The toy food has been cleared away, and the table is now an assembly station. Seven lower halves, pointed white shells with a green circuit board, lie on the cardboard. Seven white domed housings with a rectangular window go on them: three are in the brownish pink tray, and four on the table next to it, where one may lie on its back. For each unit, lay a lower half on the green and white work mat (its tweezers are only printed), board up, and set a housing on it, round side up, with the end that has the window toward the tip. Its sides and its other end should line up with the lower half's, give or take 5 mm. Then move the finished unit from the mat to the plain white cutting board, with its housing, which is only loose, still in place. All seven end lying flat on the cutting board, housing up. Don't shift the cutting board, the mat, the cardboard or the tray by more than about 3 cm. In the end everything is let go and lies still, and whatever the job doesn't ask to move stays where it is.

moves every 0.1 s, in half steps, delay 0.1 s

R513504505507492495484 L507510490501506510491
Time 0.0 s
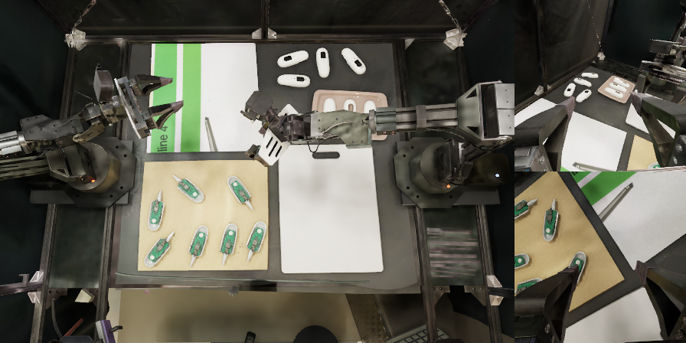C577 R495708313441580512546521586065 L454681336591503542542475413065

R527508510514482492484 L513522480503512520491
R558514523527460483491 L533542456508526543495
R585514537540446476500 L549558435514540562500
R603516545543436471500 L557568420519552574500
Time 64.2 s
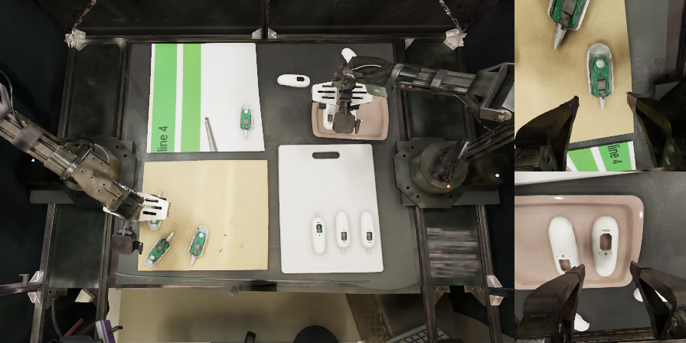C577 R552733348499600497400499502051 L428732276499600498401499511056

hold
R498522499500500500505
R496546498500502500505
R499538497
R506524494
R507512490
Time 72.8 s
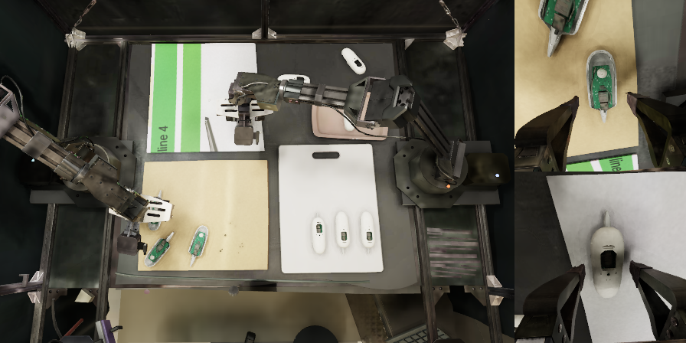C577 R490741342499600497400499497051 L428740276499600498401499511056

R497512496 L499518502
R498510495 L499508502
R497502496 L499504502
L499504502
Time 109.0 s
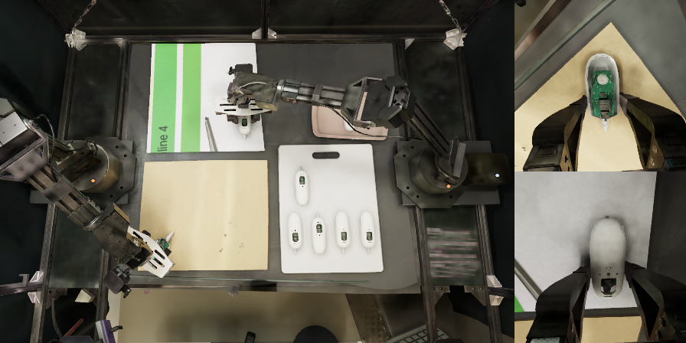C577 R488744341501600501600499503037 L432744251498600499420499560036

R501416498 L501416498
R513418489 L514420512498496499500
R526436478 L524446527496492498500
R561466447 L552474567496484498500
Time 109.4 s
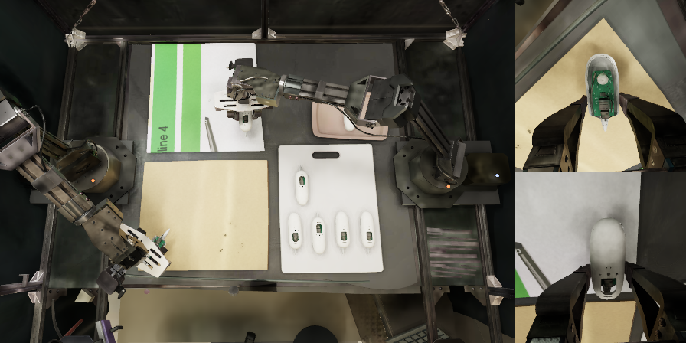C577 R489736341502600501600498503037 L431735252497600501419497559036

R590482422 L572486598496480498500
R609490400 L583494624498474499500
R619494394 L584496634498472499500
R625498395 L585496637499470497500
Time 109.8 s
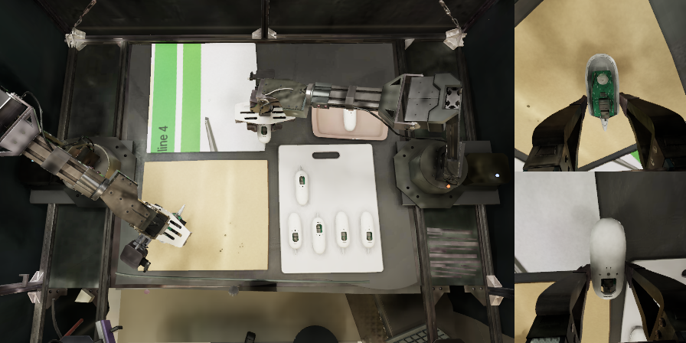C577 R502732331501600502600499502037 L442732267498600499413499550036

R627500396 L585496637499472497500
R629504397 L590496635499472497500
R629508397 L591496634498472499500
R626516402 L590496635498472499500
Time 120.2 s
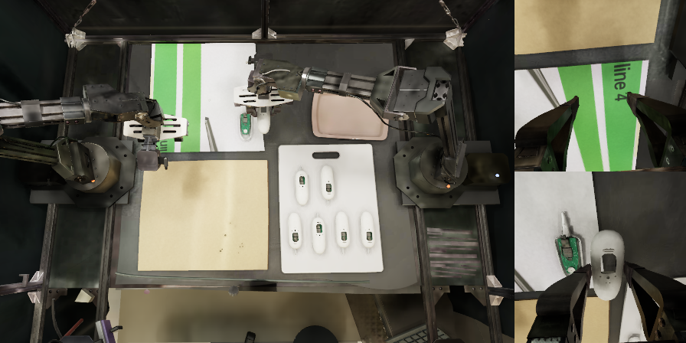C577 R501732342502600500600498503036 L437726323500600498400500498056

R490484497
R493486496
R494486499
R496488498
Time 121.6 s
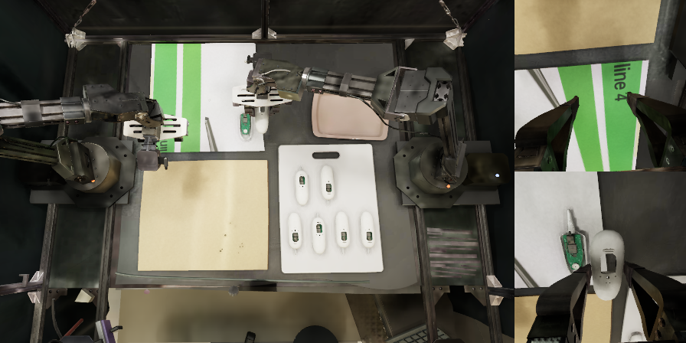C577 R500730342500600501600500503036 L437726323500600498400500498056

R454518496500498500500
R439536494
R447548494
R459552496
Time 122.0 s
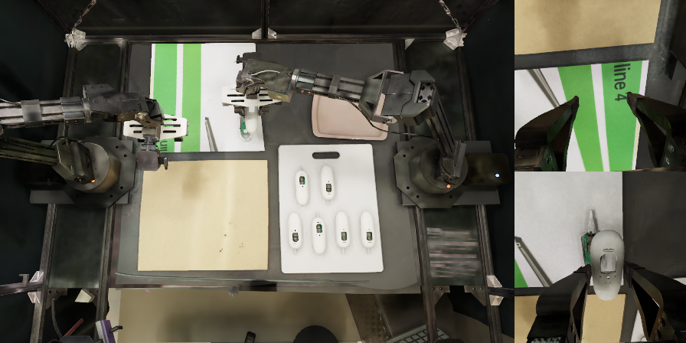C577 R493730342499600502600501504036 L437726323500600498400500498056

R479538497
R494526499
R500516500
R501516498
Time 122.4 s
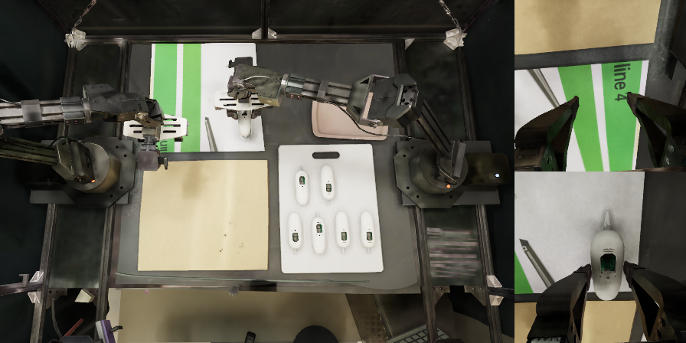C577 R488735341499600502600501504036 L437726323500600498400500498056

R502524501
R502536501
R502534501
R504532500
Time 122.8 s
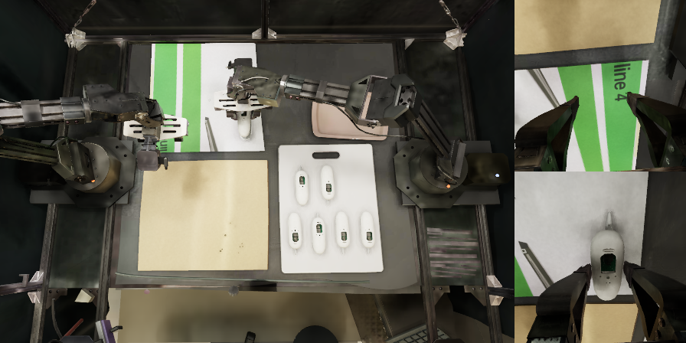C577 R487737342499600502600501504036 L437726323500600498400500498056

R508526498
R511522497
R510520499
R510518499
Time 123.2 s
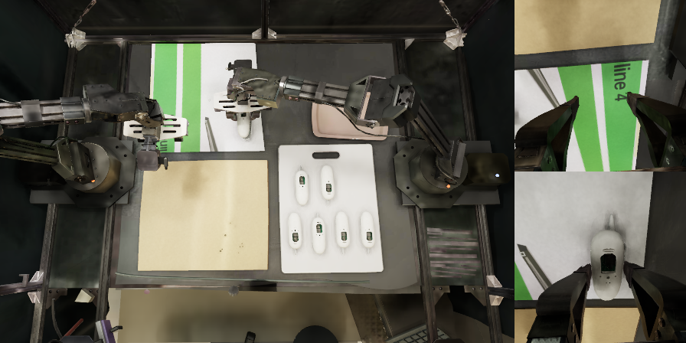C577 R487739342498600502600502504036 L437726323500600498400500498056

R508516498
R508516498
R508514498
R505508498
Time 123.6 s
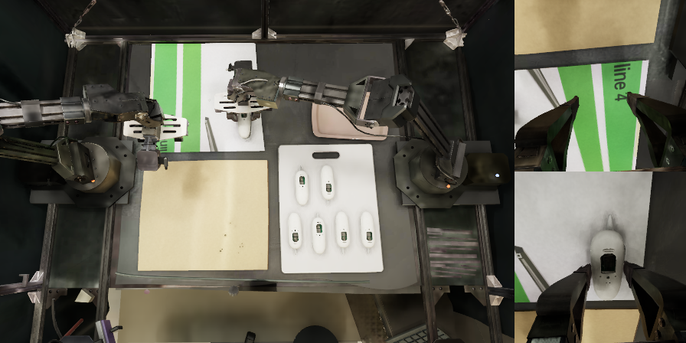C577 R488740341499600502600501504036 L437726323500600498400500498056

R503504499
hold
hold
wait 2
R500502500500498500520
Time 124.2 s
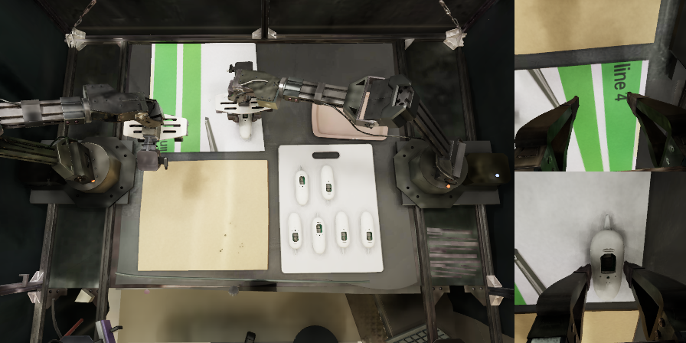C577 R488741341500600501600500504036 L437726323500600498400500498056

R497502501500500500520
R498504499500500500507
R500504500
R498506499
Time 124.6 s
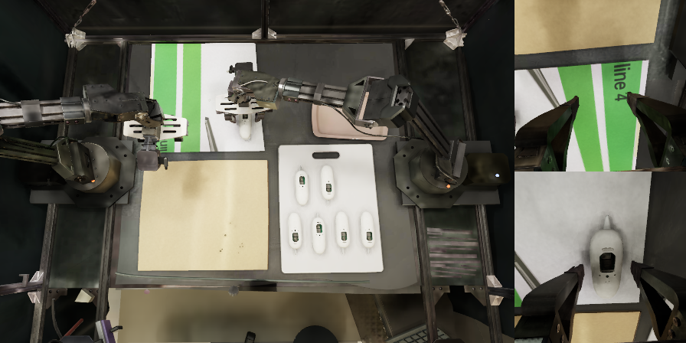C577 R488742341501600501600499504052 L437726323500600498400500498056

R501512498
R501512498
R501512498
R500506500
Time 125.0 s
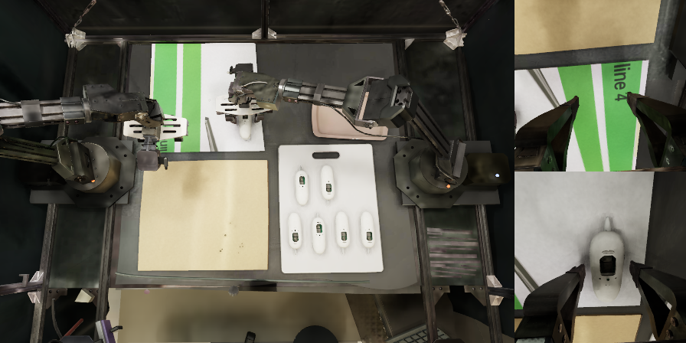C577 R488743341500600501600500504051 L437726323500600498400500498056

R501502498
R501500498
hold
hold
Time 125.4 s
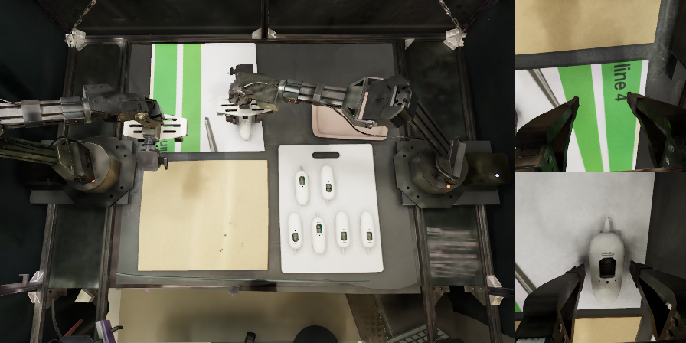C577 R489744341500600501600500504051 L437726323500600498400500498056

hold
R498498499500500500480
R498500499501500498480
R498498499500500500489
R497498501500500500495
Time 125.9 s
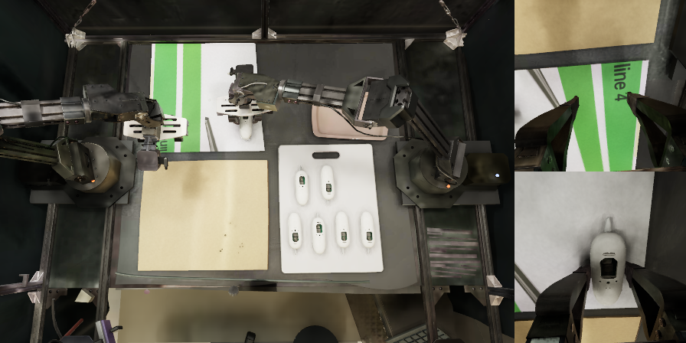C577 R489744341501600501600499504037 L437726323500600498400500498056

R497498501500500500495
R497496501500500500495
R496456500500500500504
R497414501
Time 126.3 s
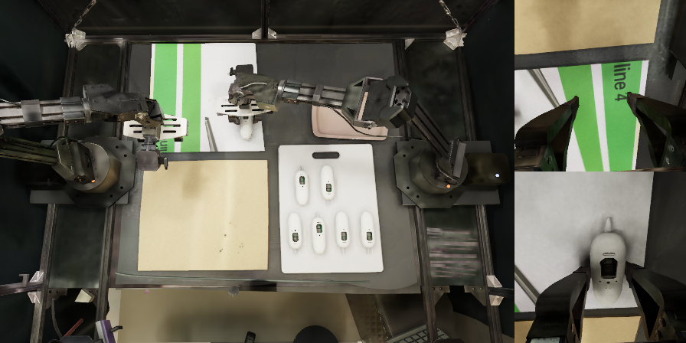C577 R489743341501600501600498504037 L437726323500600498400500498056

R514418492
R527436483
R566460458
R601480436
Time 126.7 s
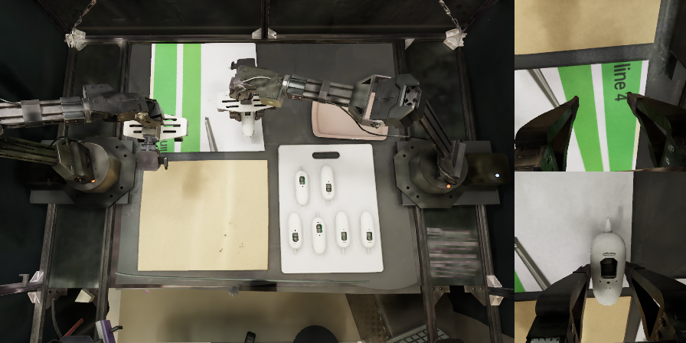C577 R492734339502600501600498504037 L437726323500600498400500498056

R623484424
R633490418
R638494418499500502500
R639498421
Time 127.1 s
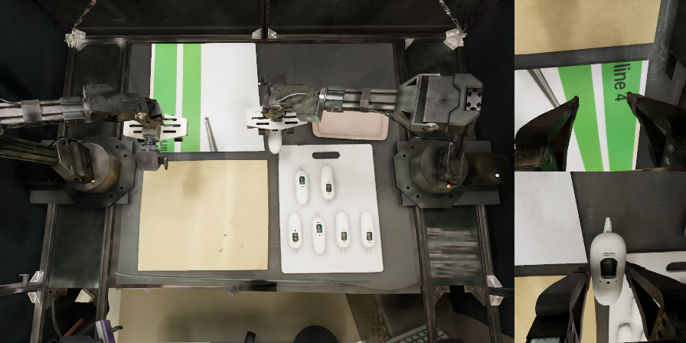C577 R512731326501600502600499504037 L437726323500600498400500498056

R640502419
R641504417496500498500
R643508416
R644508419
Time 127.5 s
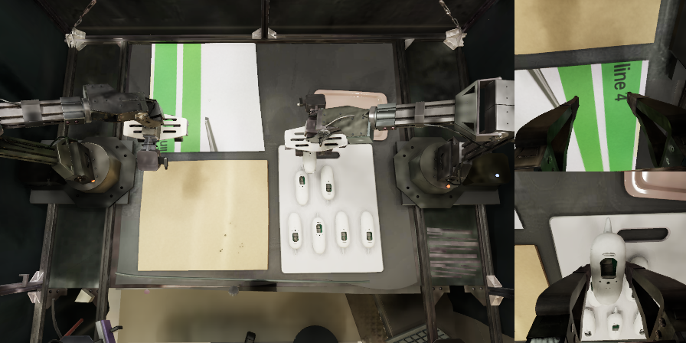C577 R533730313500600501600500504037 L437726323500600498400500498056

R640516421
R637524424
R607536445
R580544462498500495500
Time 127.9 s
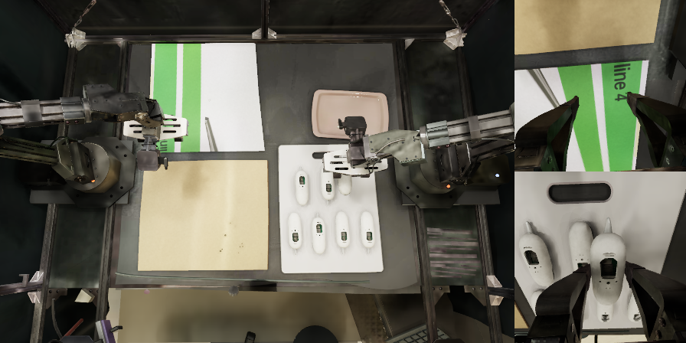C577 R555730299499600501600501503037 L437726323500600498400500498056

R547556485499500493500
R527562496499500493500
R518558501499502493500
R517550502499502493500
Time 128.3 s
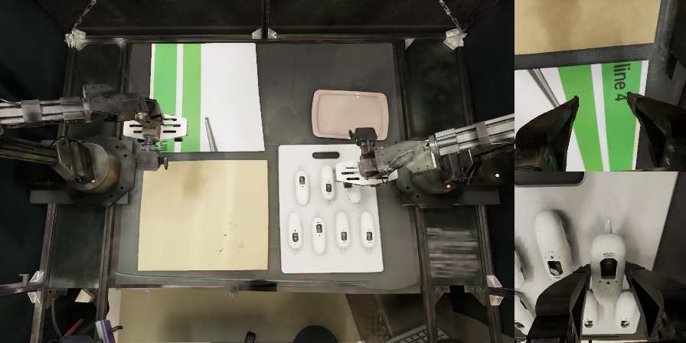C577 R563736294498600500600502504037 L437726323500600498400500498056

R515538501501500494500
R517532502501500494500
R517524502502500492500
R519520503502500492500
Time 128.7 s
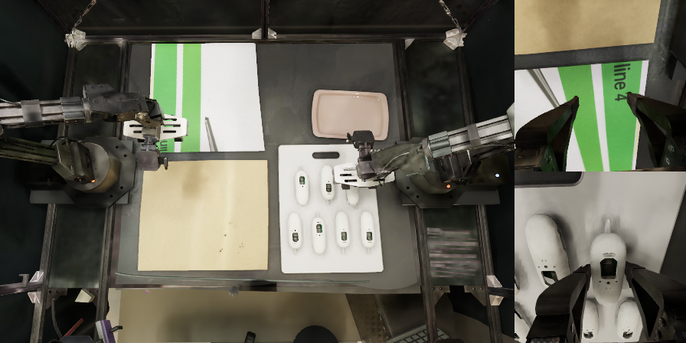C577 R563741294498600500600502504037 L437726323500600498400500498056

R519516503500500491500
R519516503500500491500
R518514505501502494500
R516514504501500494500
R512510504
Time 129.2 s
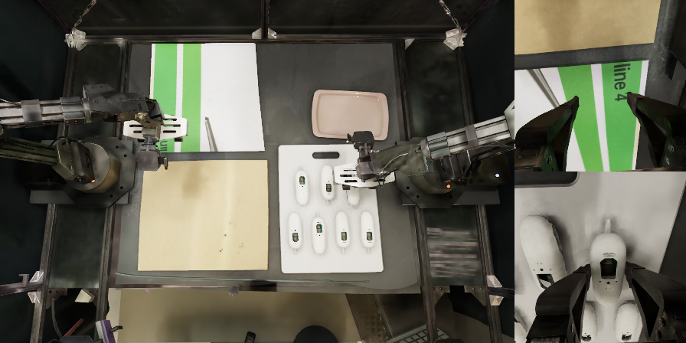C577 R564743294499600500600501504037 L437726323500600498400500498056

R508506502
R504504502
R504502502
hold
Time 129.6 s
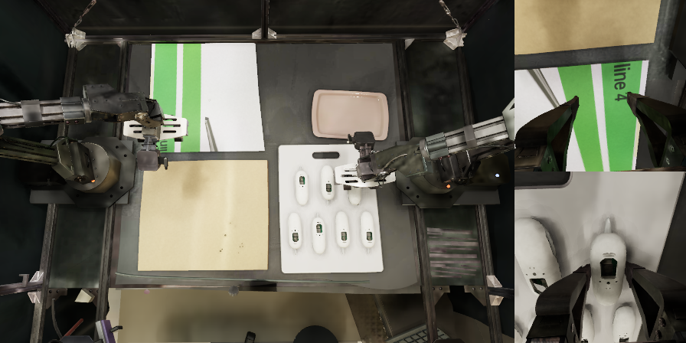C577 R565743294501600500600499504037 L437726323500600498400500498056

hold
hold
hold
R498500499500500500516
R500502500500500500516
